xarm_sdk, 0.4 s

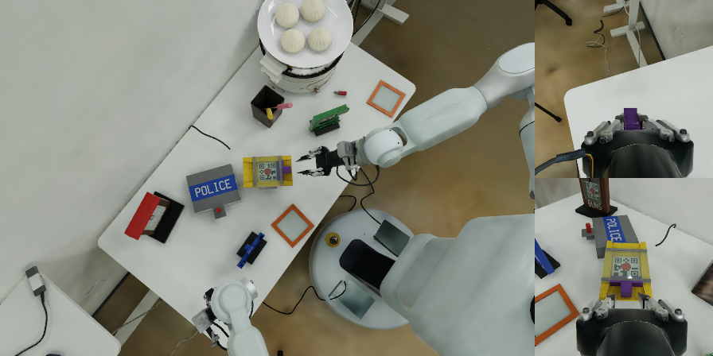R 479 -71 133, 54 45 -71, 63 -77 -1, 38. L 442 446 106, 13 36 -92, 95 -32 1, 21. Camera 434 161 1176, 10 -13 -99, -80 -60 0
right.set_servo_cartesian([479.3, -71.1, 132.9, -179.6, -44.7, 39.0])
right.set_gripper_position(355)
left.set_servo_cartesian([441.6, 445.6, 106.3, 179.5, -22.6, 71.7])
left.set_gripper_position(199)

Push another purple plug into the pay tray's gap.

right.set_servo_cartesian([479.2, -71.1, 132.7, -179.7, -44.7, 39.0])
right.set_gripper_position(356)
left.set_servo_cartesian([480.9, 397.4, 124.4, 178.7, -22.3, 66.9])
left.set_gripper_position(0)
